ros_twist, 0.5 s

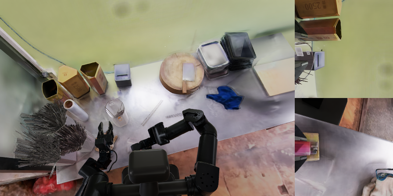R 216 58 49, -18 47 -87, 94 34 -1, 25. L 348 235 343, 99 4 -14, 4 -100 0, 40. Camera 64 -11 1373, 39 -1 -92, -7 -100 -2

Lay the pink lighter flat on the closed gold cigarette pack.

right_twist: {linear: {x: -0.008, y: -0.002, z: -0.008}, angular: {x: 0.00, y: -0.01, z: 0.06}}
right_gripper: {position: 0.014}
left_twist: {linear: {x: 0.000, y: 0.000, z: 0.000}, angular: {x: 0.00, y: 0.00, z: 0.00}}
left_gripper: {position: 0.040}
